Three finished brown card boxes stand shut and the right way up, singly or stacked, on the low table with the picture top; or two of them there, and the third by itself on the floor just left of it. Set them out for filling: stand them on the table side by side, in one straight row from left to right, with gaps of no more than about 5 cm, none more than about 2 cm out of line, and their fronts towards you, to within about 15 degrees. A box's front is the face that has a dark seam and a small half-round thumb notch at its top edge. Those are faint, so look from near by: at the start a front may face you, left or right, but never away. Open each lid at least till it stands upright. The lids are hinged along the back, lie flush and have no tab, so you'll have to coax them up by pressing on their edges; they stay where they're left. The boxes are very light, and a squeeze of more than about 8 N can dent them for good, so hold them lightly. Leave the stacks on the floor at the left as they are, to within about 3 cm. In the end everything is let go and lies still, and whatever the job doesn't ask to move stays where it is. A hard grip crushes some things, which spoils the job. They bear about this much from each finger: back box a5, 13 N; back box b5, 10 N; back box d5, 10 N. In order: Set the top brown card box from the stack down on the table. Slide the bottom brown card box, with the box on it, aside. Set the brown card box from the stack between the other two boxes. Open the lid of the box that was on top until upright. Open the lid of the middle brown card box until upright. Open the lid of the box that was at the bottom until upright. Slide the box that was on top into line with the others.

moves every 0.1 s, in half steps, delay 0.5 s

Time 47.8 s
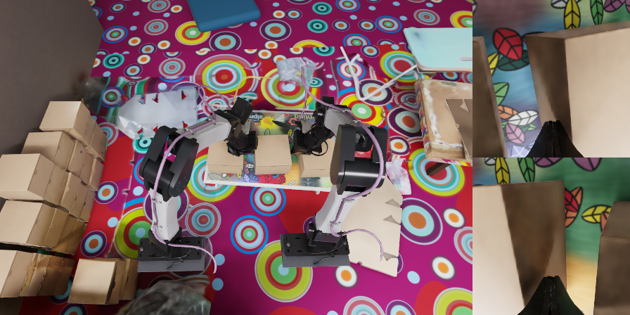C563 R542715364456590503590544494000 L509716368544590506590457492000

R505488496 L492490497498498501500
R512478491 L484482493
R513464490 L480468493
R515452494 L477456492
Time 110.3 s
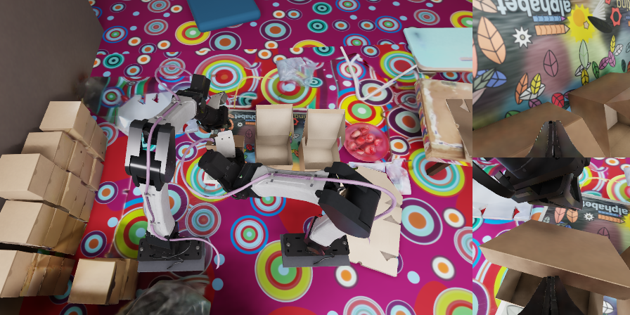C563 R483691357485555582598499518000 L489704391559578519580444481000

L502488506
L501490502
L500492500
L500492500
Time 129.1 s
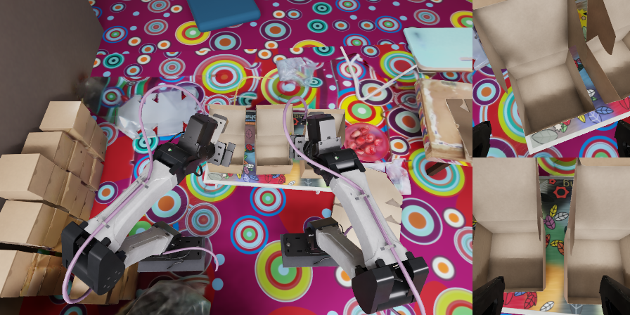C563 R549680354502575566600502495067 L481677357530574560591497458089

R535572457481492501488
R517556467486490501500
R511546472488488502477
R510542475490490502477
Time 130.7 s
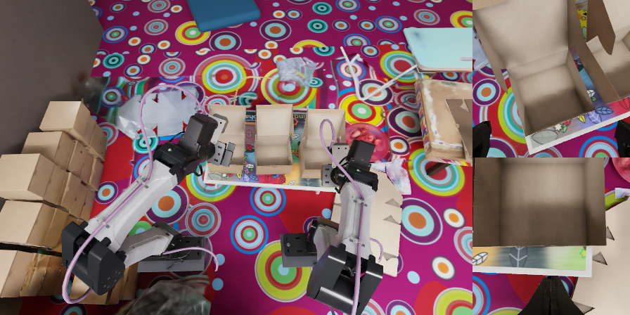C563 R570704338504588547600499494000 L481677357530574560591497458089

R492516495
R492516495
R492514497
R495510498
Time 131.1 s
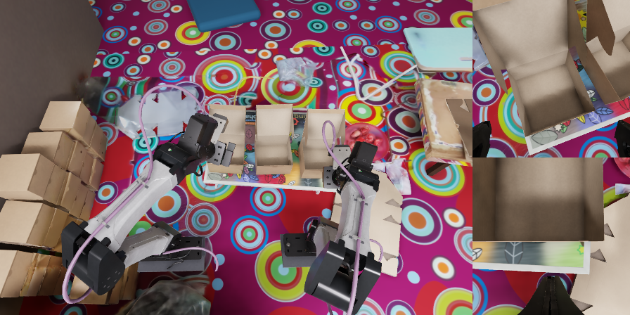C563 R571705338504589546600499495000 L481677357530574560591497458089

R497504499
hold
hold
hold
R495518504
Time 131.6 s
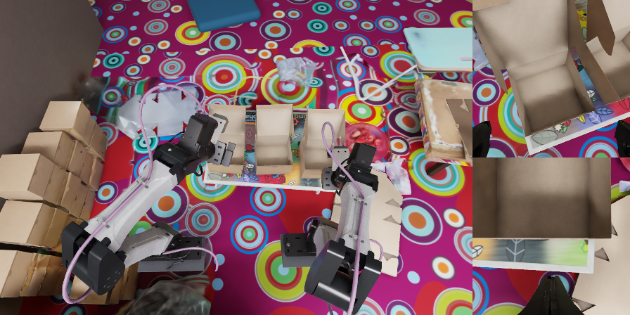C563 R570707337502589545600500495000 L481677357530574560591497458089

R490534508
R485548512
R487548516
R493544522505506496500
R497542525507508495500
R503526531507508495500
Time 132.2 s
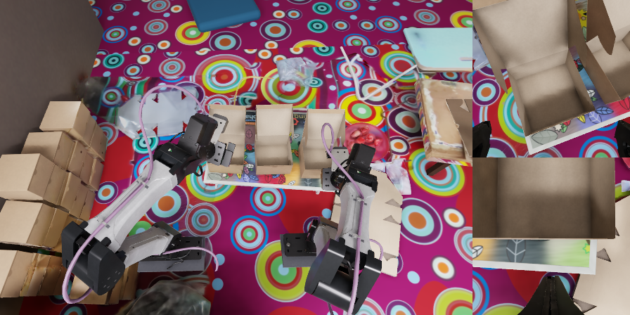C563 R569710337501589545600501497000 L481677357530574560591497458089

R507510536507508495500
R511496541507508495500
R511492541507506495500
R511488541507506495500
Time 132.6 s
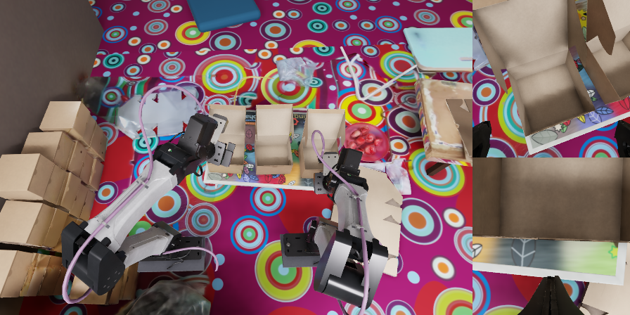C563 R565719338499590543600502499000 L481677357530574560591497458089

R513482544507506495500
R514478546509506495500
R513480544507506495500
R512482536507504495500
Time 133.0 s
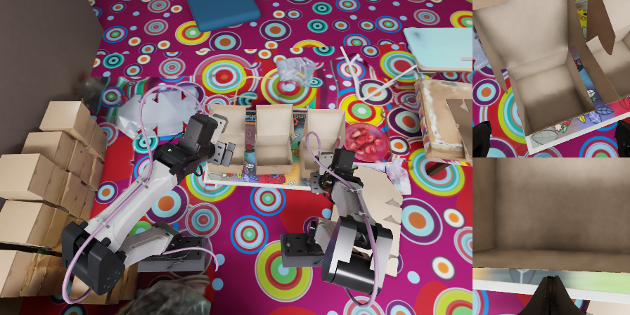C563 R565723341499591542600502497000 L481677357530574560591497458089

R509484529505504496500
R509484522505504496500
R508484521505504496500
R509484512505504496500
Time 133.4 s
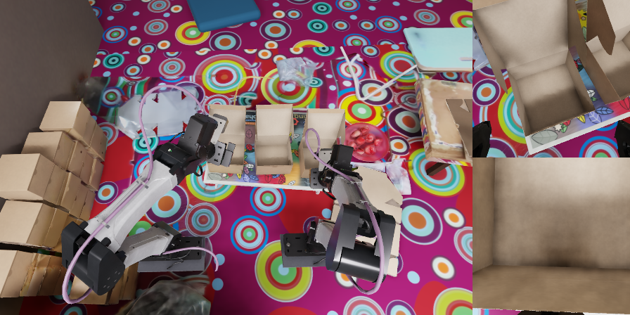C563 R565722345499590543600502497000 L481677357530574560591497458089

R510484503505504496500
R508486493505504496500
R505490485
R503498475
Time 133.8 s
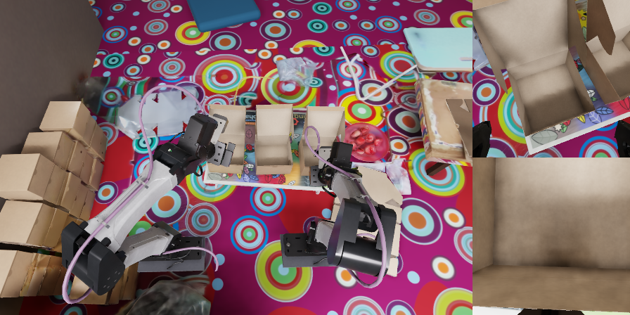C563 R565722346499590544600502497000 L481677357530574560591497458089

R501508470494502500500
R502510467492502501500
R502510467493502498500
R500510466493500498500
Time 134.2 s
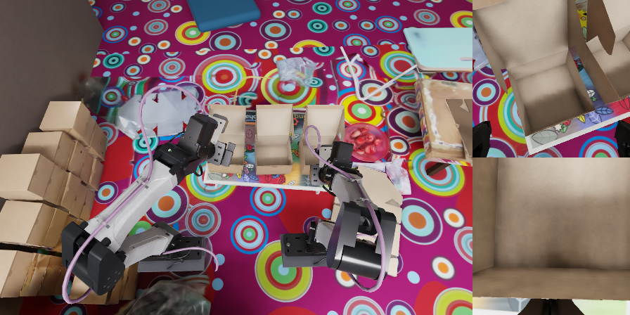C563 R565719348501588548600501497000 L481677357530574560591497458089

R500510472493500498500
R502510478494502500500
R502510482494502500500
R502510482494502500500
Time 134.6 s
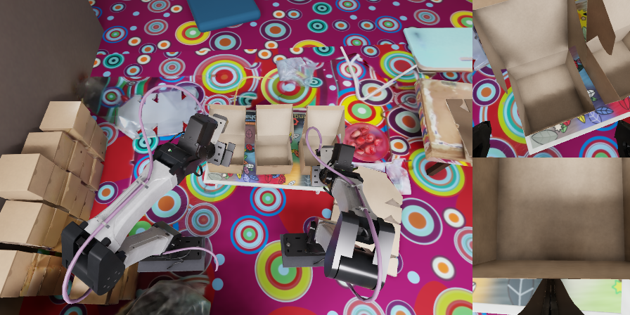C563 R566719345502588548600501496000 L481677357530574560591497458089

R501508485494500500500
R501508485494500500500
R501508487
R500506489
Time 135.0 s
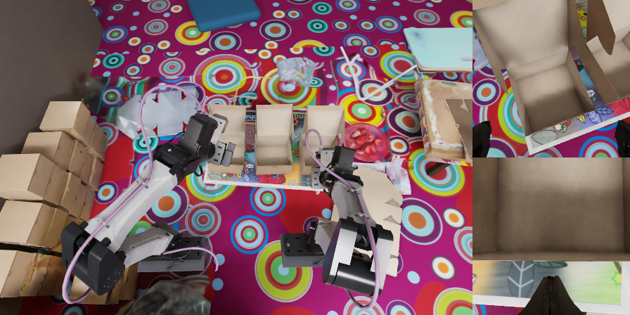C563 R566719344502588548600500496000 L481677357530574560591497458089

R500504494
hold
hold
hold
